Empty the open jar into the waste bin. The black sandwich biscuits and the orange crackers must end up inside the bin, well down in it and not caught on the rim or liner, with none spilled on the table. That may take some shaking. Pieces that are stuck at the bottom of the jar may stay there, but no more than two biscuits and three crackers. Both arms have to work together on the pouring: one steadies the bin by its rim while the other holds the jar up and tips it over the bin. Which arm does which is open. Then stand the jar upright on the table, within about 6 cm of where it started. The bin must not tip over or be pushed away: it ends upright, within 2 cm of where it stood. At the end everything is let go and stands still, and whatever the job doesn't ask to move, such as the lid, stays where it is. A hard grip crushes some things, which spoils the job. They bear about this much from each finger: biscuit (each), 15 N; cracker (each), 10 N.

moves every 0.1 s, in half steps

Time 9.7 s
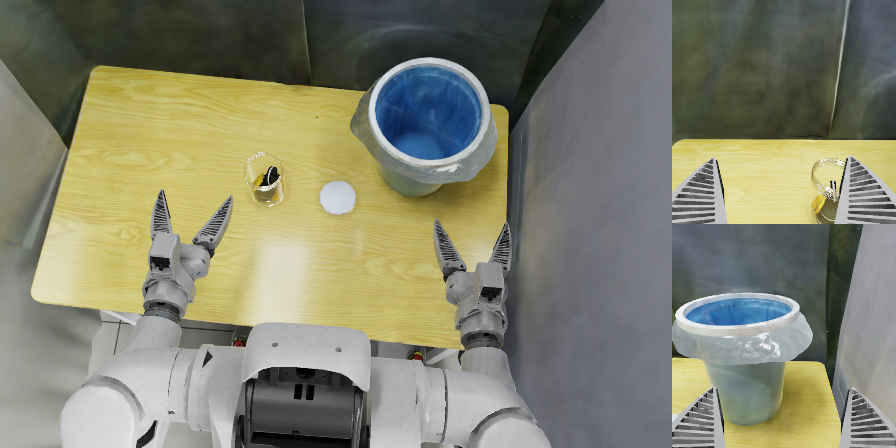C572 R564767333506537593600500493119e532715174 L435764345509534594600500491119e421715182

R503470510512500499460 L506522504502506500500
R506442522522502498460 L514544505506510500500
R506442522522502498462 L515544507508510499500
R507450534520502499487 L515540507508510499500
R510452549518504499494 L517542509506512500500
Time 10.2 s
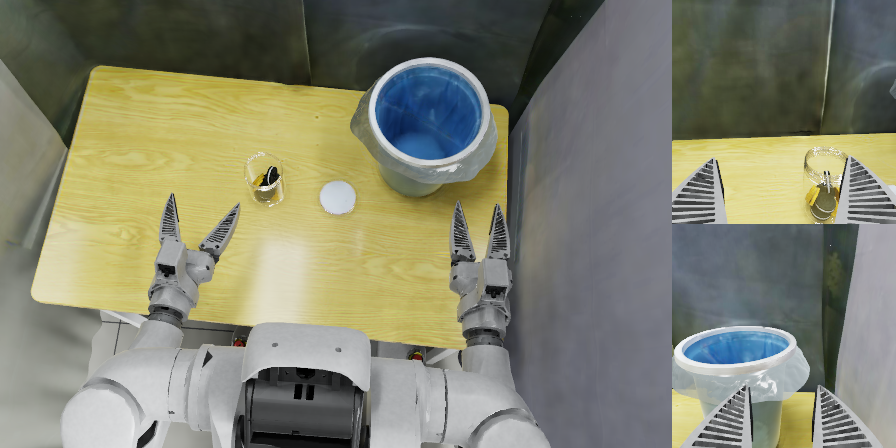C572 R566755339508522597600500492061e531719176 L438774346516530594599500483119e418720185

R510452557518504499500 L517544509506512498500
R511470565510502499500e521578543 L517542511508512497500
R511488573504502500500e526590556 L517542511508512499500
R510490575502502500500 L517542511508512499500
R512490577500504500500 L517542511508512497500
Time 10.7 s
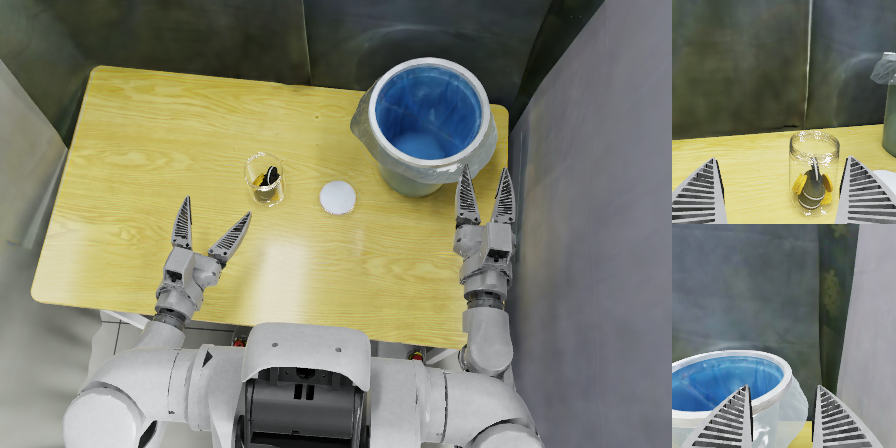C572 R569751355511517598599500489061e535737189 L442786348526524593596500473119e415728191

R512496577 L517542511506512498500
R510494577498502500500 L517540511506512500500
R512494577496504500500 L519538513508512497500
R512494579 L523540512508512497500
R511494573498502500500 L523536512508510497500
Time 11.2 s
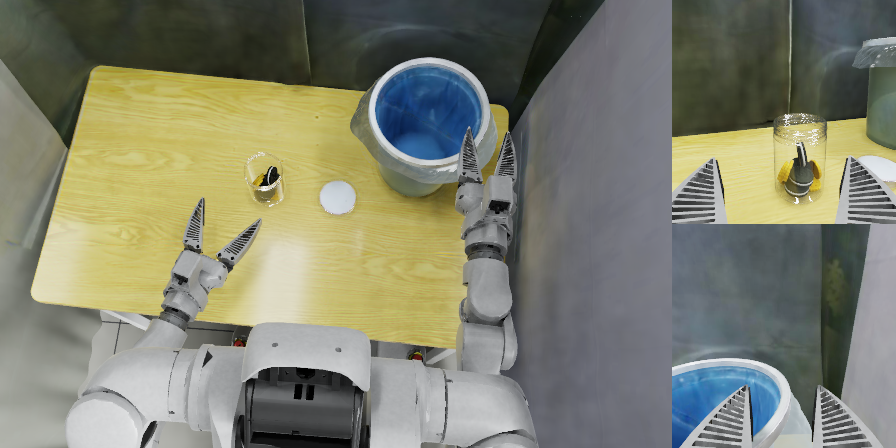C572 R572751373514521597599500486061e538755211 L447797349536519591593500464119e412736199

R508494548 L515520511506508500500
R505494540500502500500 L515514511504506500500
R505500538498502500500 L517514509504506498500
R507500536 L517516507502506498500
R506498530498502498500 L513512507502506498500
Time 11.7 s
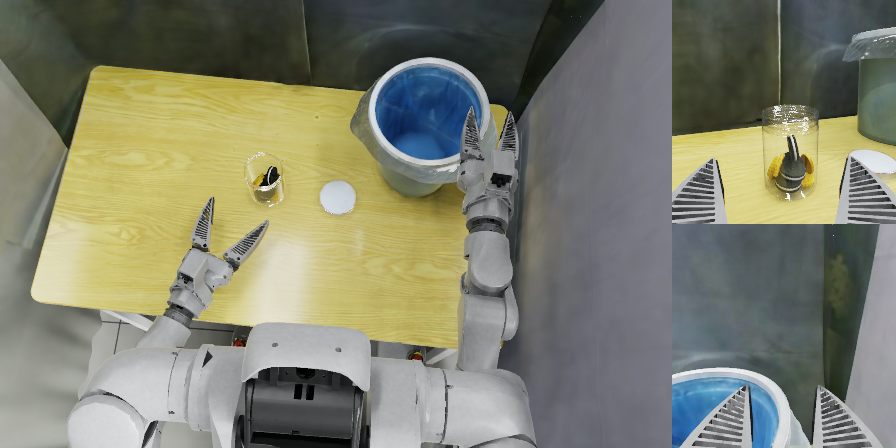C572 R573751383515522596599500485061e540761224 L450802351540517590591500459119e411741204

R504500524 L512506505
R501500520 L510504505504504500500
R503500516 L508504503
R503502512 L506506504
R503502512498502500500 L508504503500504500500
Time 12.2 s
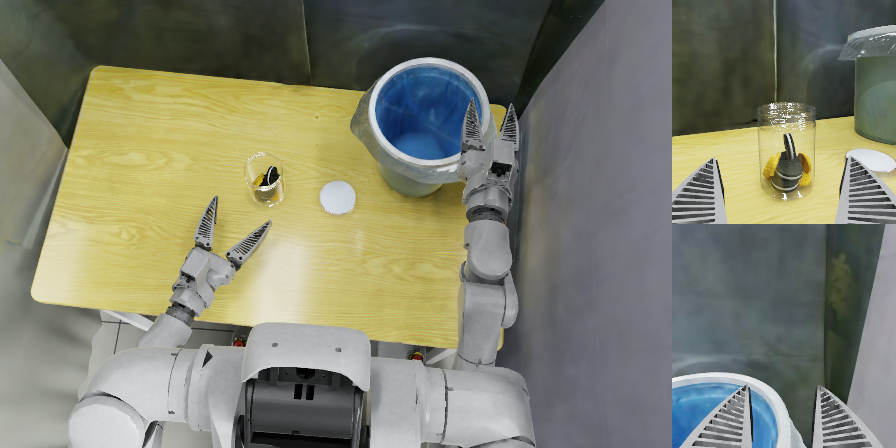C572 R574751386516523596599500484061e540762229 L452804352542515589590500457119e410743207

R503502512 L510504503
R501500514 L508506503502504500500
R503502508 L506506502
hold
L504496500
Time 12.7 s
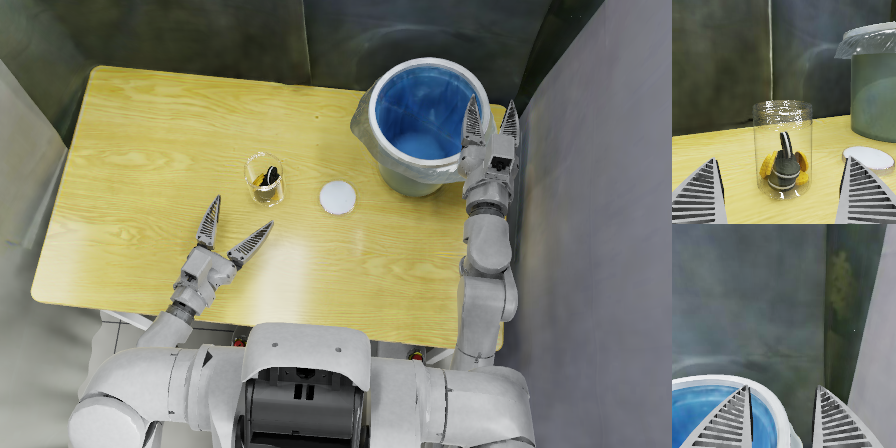C572 R574751388516523596599500483061e540763232 L453805352544515589589501455119e410745209

L502498500
hold
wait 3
R500516504494500500500 L514506527504500498500
R501534508488500503500 L528512552506500496500
R501530508488500503500 L524508552506498498500
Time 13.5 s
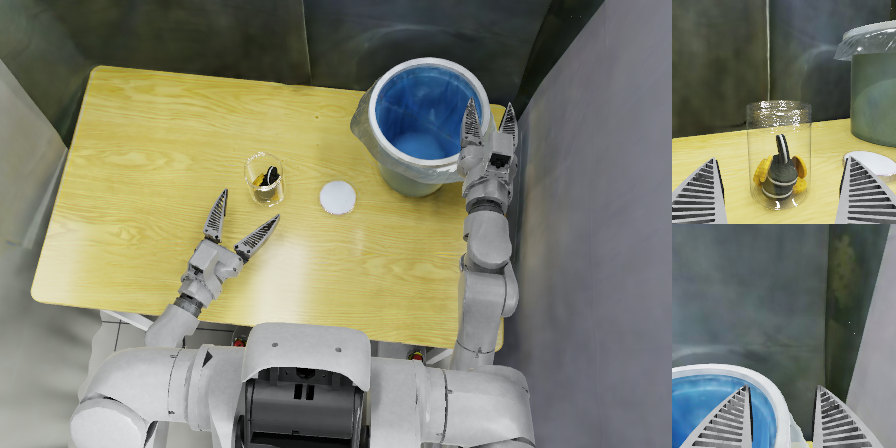C572 R575755389516528595599500483061e540763235 L456806358545512589589500455119e411748214

R503522508490500503500 L518504549506498500500
R502518506492500503500 L517506545504500498500
R502516506494500500500 L517504543504500498500
R500512504 L514502533
R500510502496500502500 L512502525
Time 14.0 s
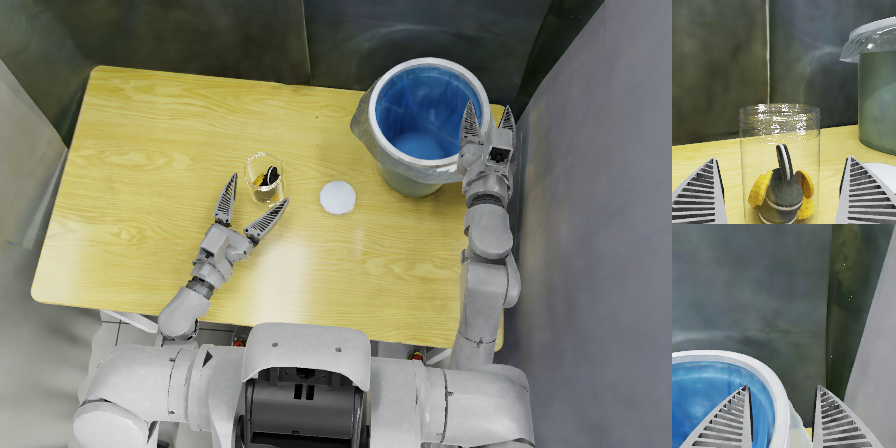C572 R575760390516534593599499483061e541764239 L461807367545508589589500455119e414754222

R500508502 L508502521
R500506504498500502500 L507504518
R500506502 L507506514
R500504502498500500500 L505506512
R500504500 L505506512502498500500
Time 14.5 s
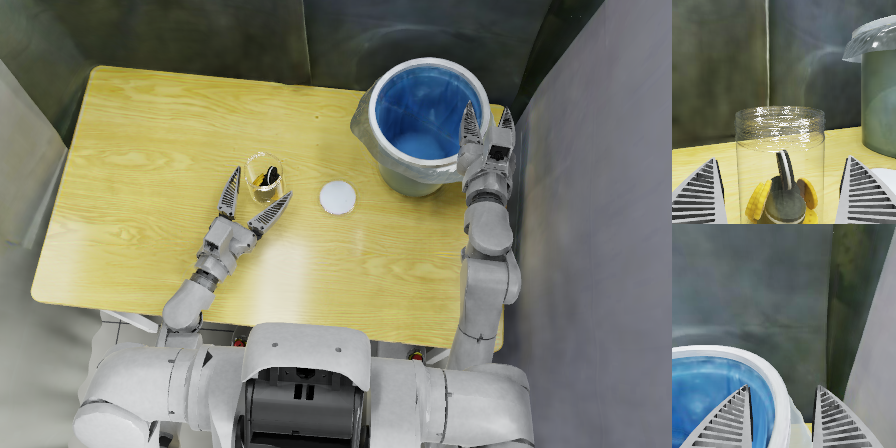C572 R575762391516536592599500483061e541764241 L462807371545508589589500455119e414755225

R500504502498500500500 L505506512
R500506502 L505502512
L503500508
R498500500498500502495 L502502504500500500495
R498498500498500502495 L500504502498500500495
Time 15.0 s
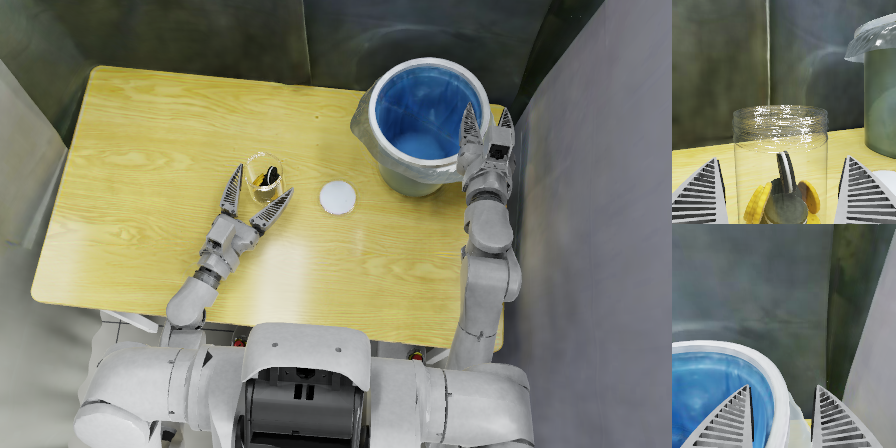C572 R575763391516538591599500483058e541764242 L463808372544507589590500455115e415756227

R498496500500500500490 L500502500498500500490
R500496500502500500490 L500500500500500500490
R500498500500500500490 L500502498500500502490
R498502500500500500490 L500502498500500502490
R498500500500500500490 L500502500500500500490
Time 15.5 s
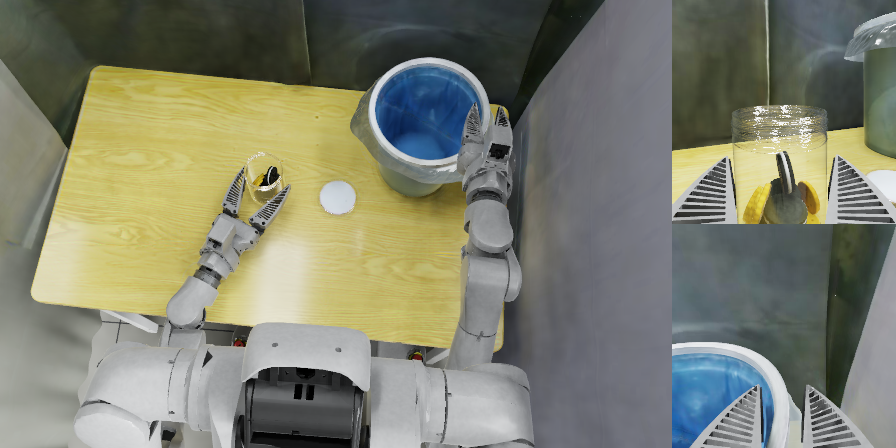C572 R575763391516537591598500483037e541764242 L463808373545507589589500455094e415757227

R498498500500500500490 L498502500500500500490
R498502500500500500490 L498500500500500500490
R498502500500500500490 L500498500500500500490
R500500500500500500490 L500498500500500500495
R500500500500500500490 L500500500500500500495
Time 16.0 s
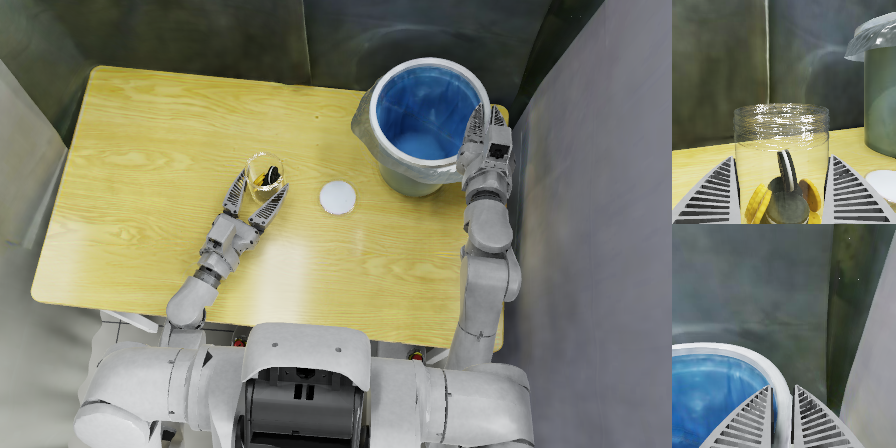C572 R575762391516537591599500483019e541764242 L463808373545507589589500455088e415757227

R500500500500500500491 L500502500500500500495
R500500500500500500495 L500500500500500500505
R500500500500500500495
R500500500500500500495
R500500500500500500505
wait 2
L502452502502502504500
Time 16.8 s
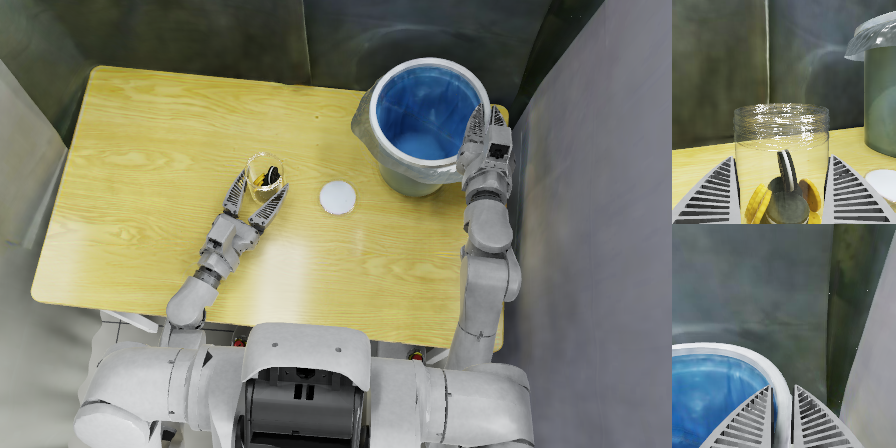C572 R575762391516537591599500483018e541764242 L463806373545507589589501455088e415756226

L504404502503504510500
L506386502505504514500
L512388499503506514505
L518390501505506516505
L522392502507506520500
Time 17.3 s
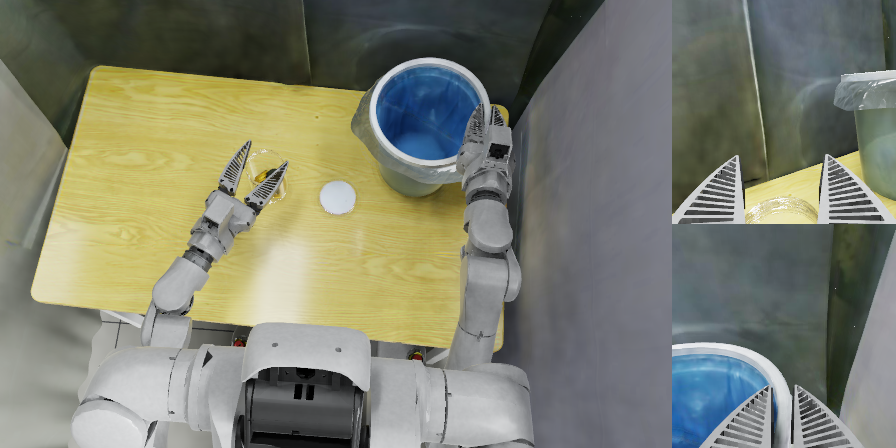C572 R575762391516537591599500483018e541764242 L467777374548508587586513451077e410751218

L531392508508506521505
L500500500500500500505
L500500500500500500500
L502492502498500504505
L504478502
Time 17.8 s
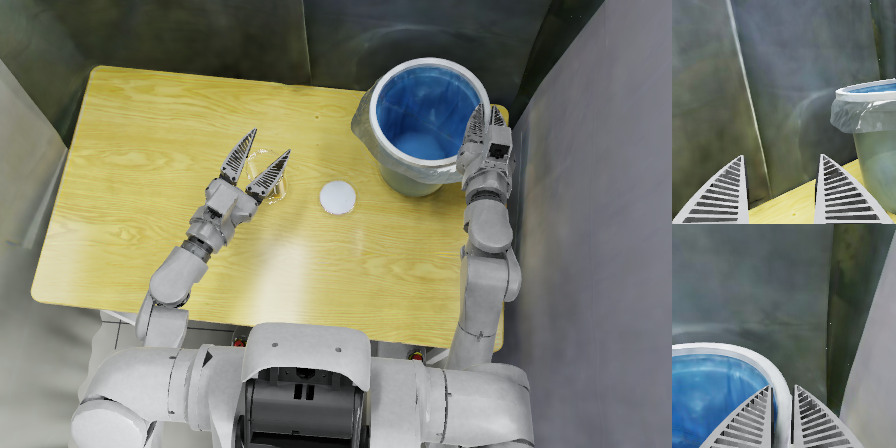C572 R575762391516537591599500483018e541764242 L469769375549508587585519450068e409749217

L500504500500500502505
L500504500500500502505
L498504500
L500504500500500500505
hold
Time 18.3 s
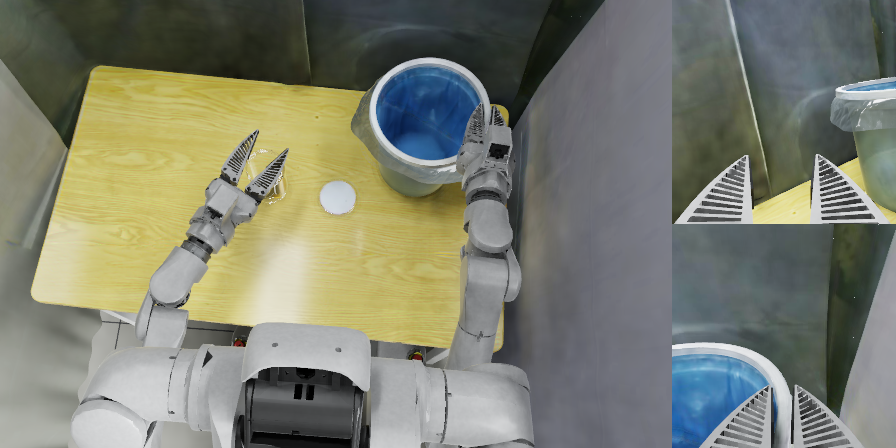C572 R575762391516537591599500483018e541764242 L469769375549509587585519450059e408749217

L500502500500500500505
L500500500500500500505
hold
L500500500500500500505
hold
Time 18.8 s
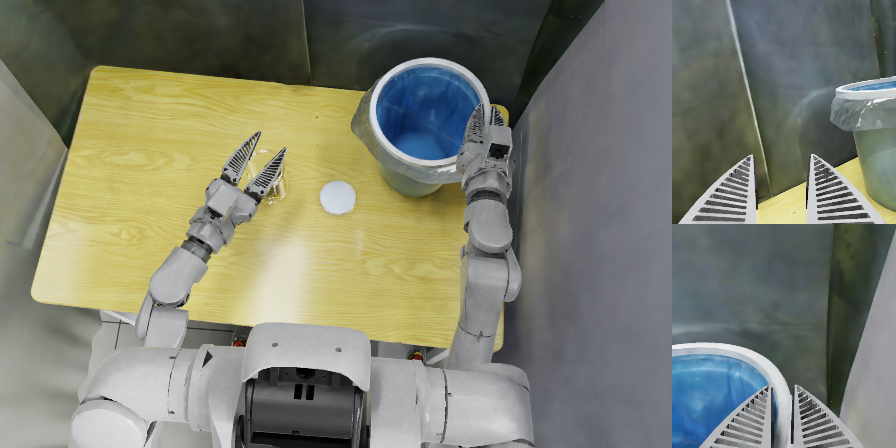C572 R575762391516537591599500483018e541764242 L469769375549509587585519450050e408749217

L500500500500500500505
L500500500500500500505
hold
L500500500500500500505
hold
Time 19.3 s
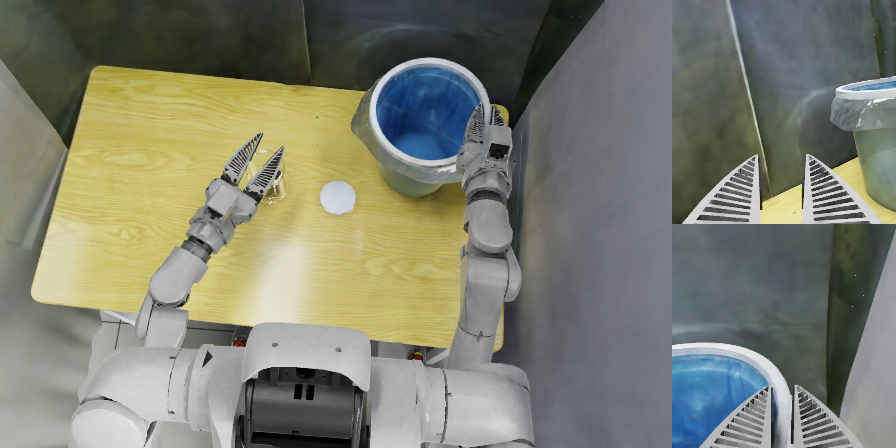C572 R575762391516537591599500483018e541764242 L469769375549509587585519450041e408749217

L500500500500500500505
L500500500500500500505
hold
L500500500500500500505
hold
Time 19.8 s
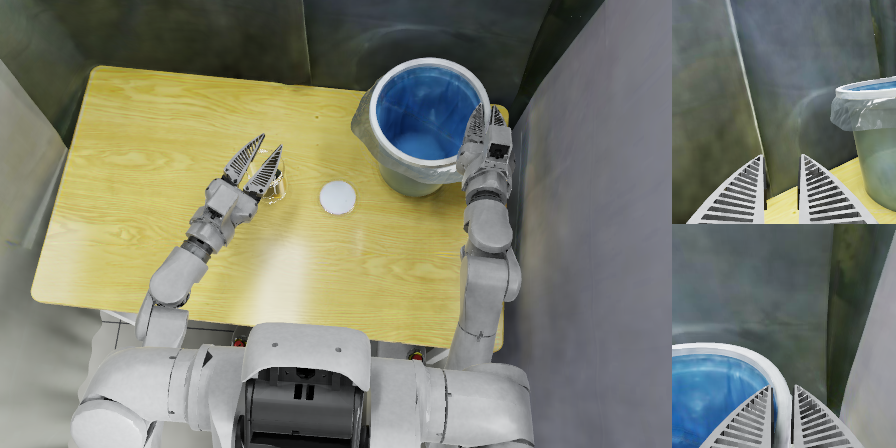C572 R575762391516537591599500483018e541764242 L469769375549509587585519450032e408749217

L500500500500500500505
L500500500500500500505
hold
L500500500500500500505
hold
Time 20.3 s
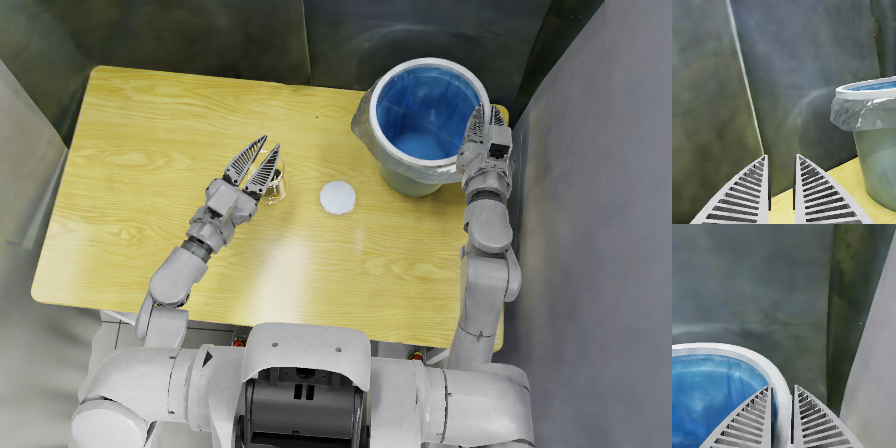C572 R575762391516537591599500483018e541764242 L469769375549509587585519450022e408749217

L500500500500500500505
L500500500500500500505
hold
L500500500500500500505
hold
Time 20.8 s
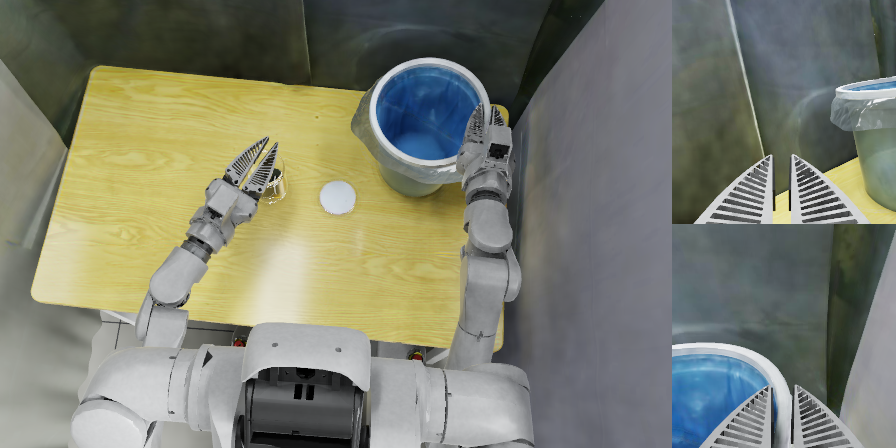C572 R575762391516537591599500483018e541764242 L469769375549509587585519450013e408749217

L500500500500500500505
L500500500500500500505
hold
L500500500500500500505
hold
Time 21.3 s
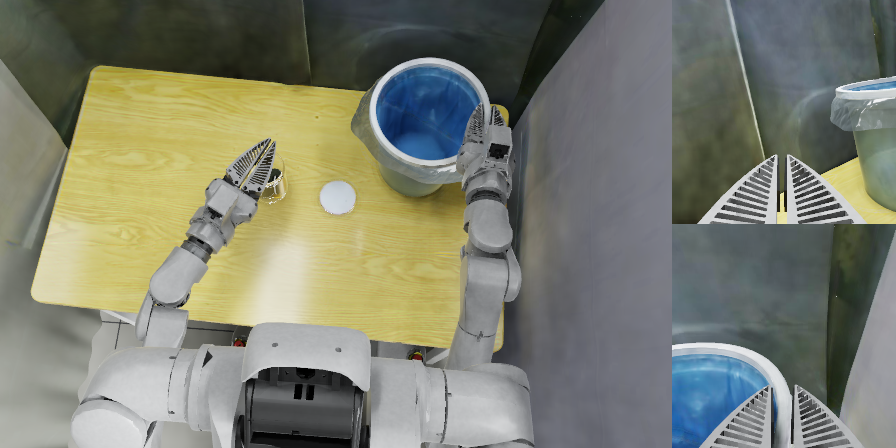C572 R575762391516537591599500483018e541764242 L469769375549509587585519450004e408749217

L500500500500500500505
L500500500500500500505
hold
L500500500500500500505
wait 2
L482512477498498496540
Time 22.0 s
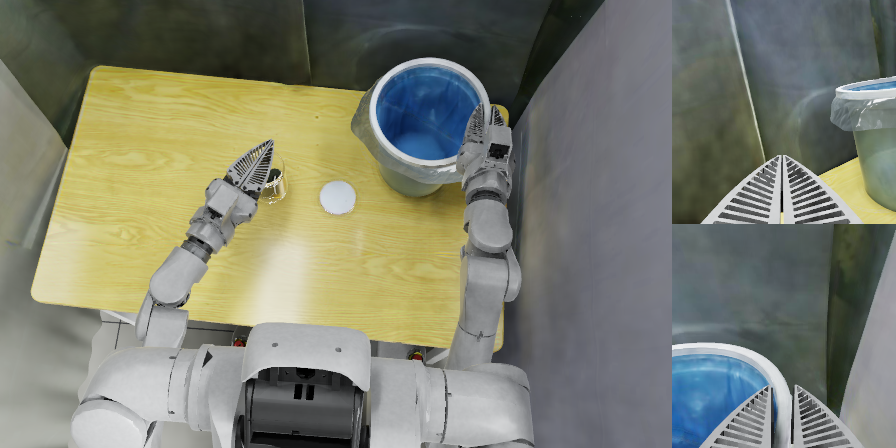C572 R575762391516537591599500483018e541764242 L469769374549509587585519450007e408749217

L467524456494496494540
L467528454492496495540
L469534454491496493540
L466538452493496490540
L469540458493496492540
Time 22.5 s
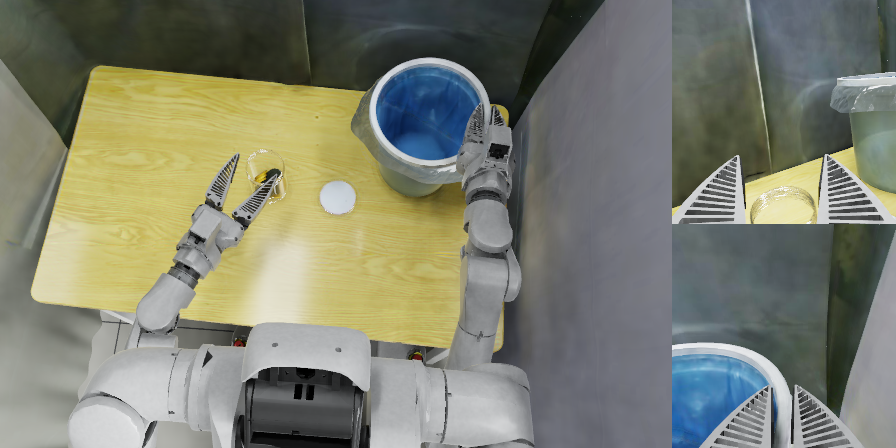C572 R575762391516537591599500483018e541764242 L460777364546511588587511453083e408743208

L473548464494496494540
L473556466493496492530
L476552470494496494514
L482556477496498494500
L487560483496498494500
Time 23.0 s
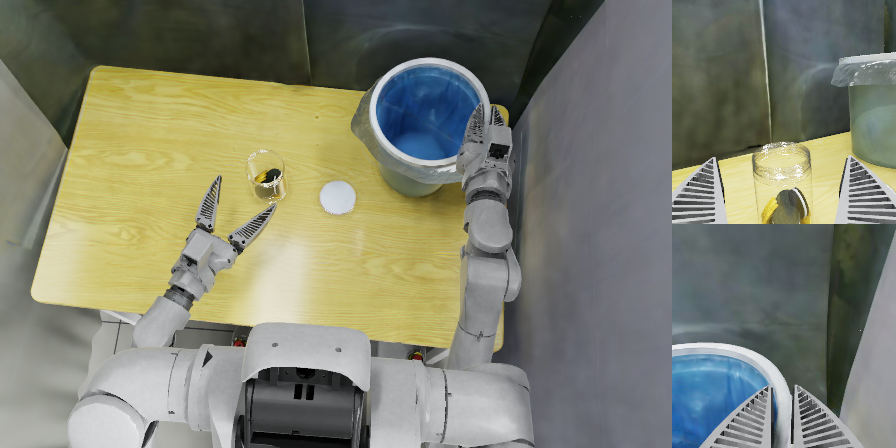C572 R575762391516537591599500483018e541764242 L455790356545513588589505454118e409741205

L487556489496498494500
L494526496
L498522500
L500524502
L500526502500498498500
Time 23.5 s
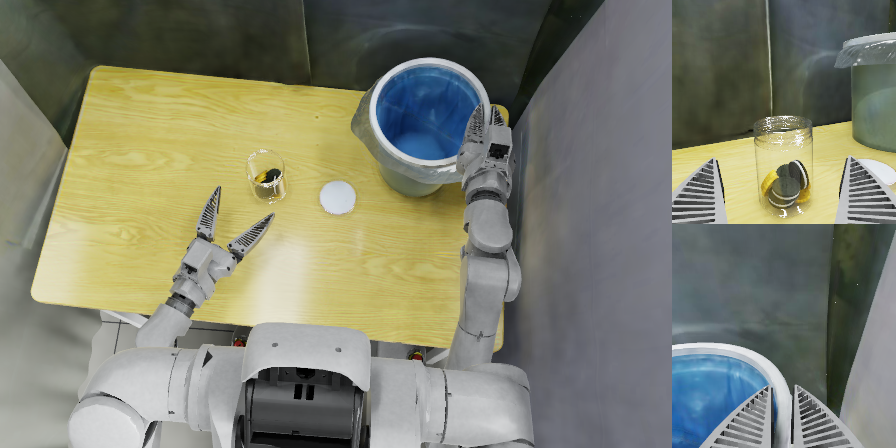C572 R575762391516537591599500483018e541764242 L454799355544514589589503455118e410744208

L500520502
L500516502500500498500
L500512502
L502510502
L500510502
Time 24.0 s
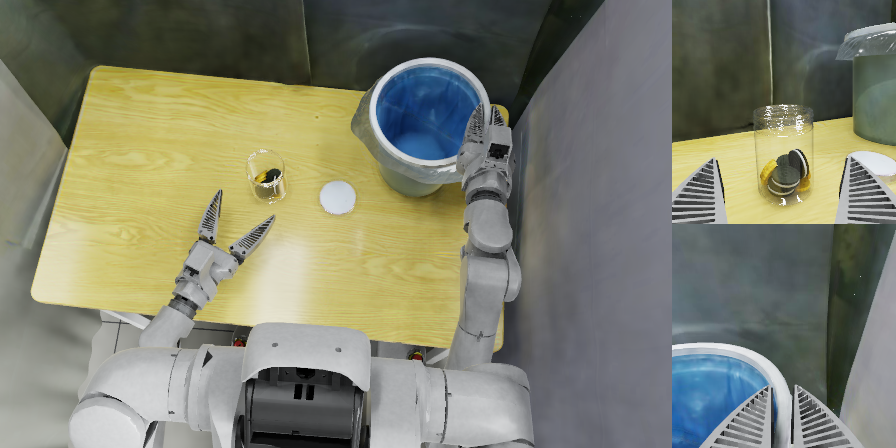C572 R575762391516537591599500483018e541764242 L453804355544514589589502455118e411745210

L500510502500500498500
L502510502
L502504502
hold
L500496502
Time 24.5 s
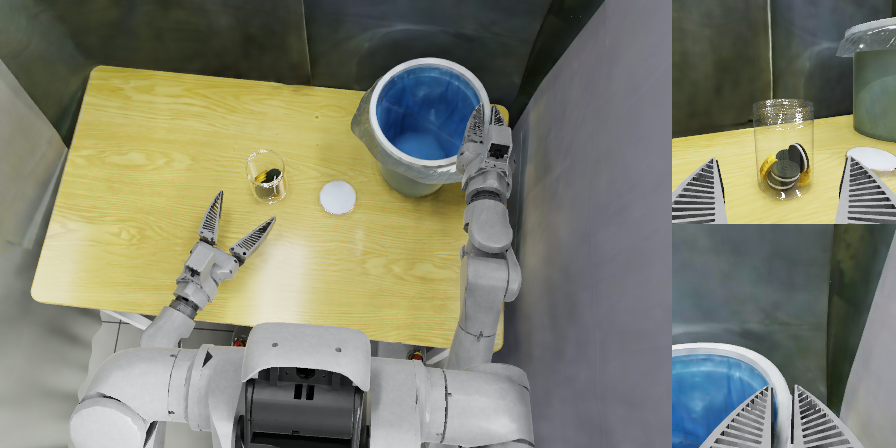C572 R575762391516537591599500483018e541764242 L454805355544514589589502455118e411747211

L500496502
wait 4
L514506527502500498500
L528514552506500496500
L526512552506500498500
L520506549
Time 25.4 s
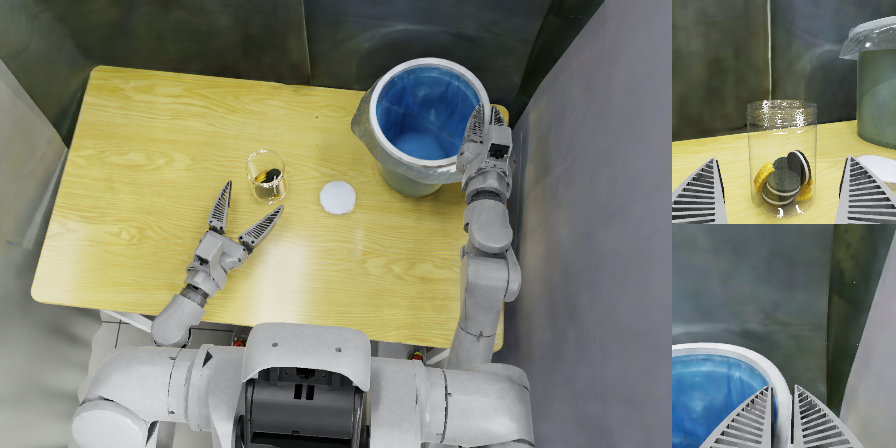C572 R575762391516537591599500483018e541764242 L458807363545510589589500455118e413752218

L519506545504500500500
L519508539
L514504531
L512504525
L509508519500500500500
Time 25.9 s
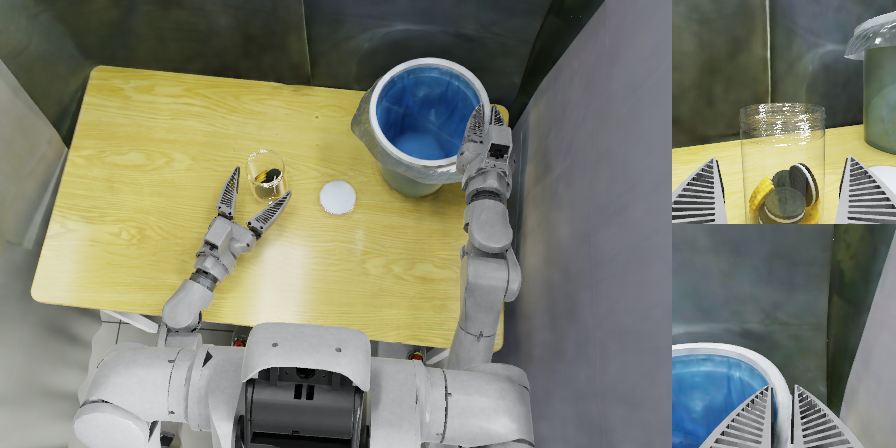C572 R575762391516537591599500483018e541764242 L462808371545508589589501455118e415756225

L509506517
L507504514
L507504512
L507506512
L507506512500500500500
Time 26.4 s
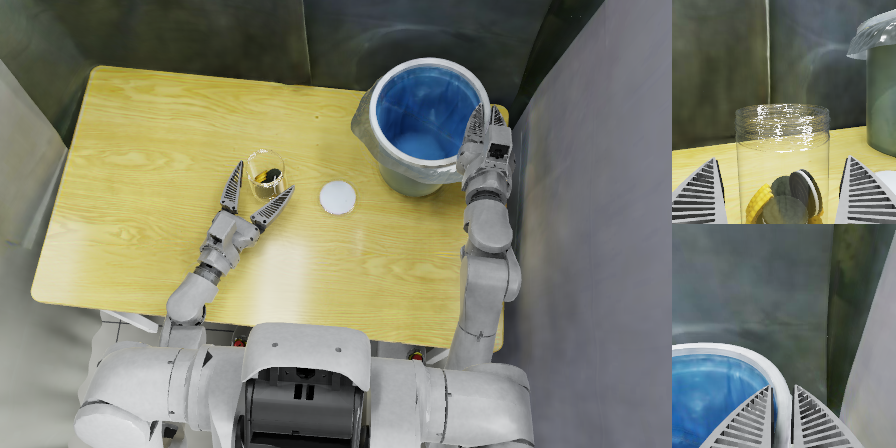C572 R575762391516537591599500483018e541764242 L463808374545508589589500455118e416757228

L505506510
L502504506500500500494
L502502502500500502494
L502502500500500502488
L502502500500500500488
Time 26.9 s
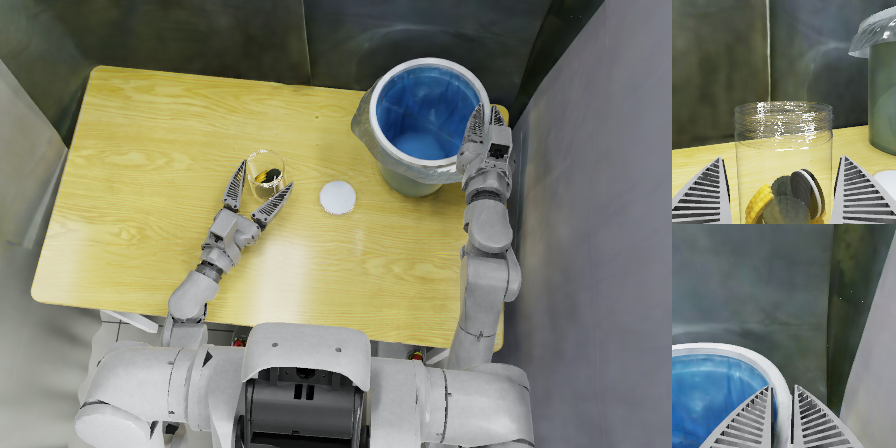C572 R575762391516537591599500483018e541764242 L464809376545508589589501455105e416758229

L502502500500500500488
L502502500500500500488
L500500500500500500488
L500500500500500500488
L500500500500500500488
